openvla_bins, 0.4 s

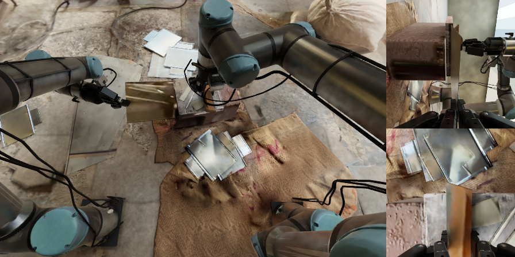R 54 -137 668, 1 37 93, -98 17 -6, 34. L -257 -96 675, 95 29 -13, -1 -38 -93, 5. Camera 776, -1 -38 -93

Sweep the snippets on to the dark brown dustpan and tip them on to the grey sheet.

105 133 126 128 128 128 0 128 128 127 128 128 128 0
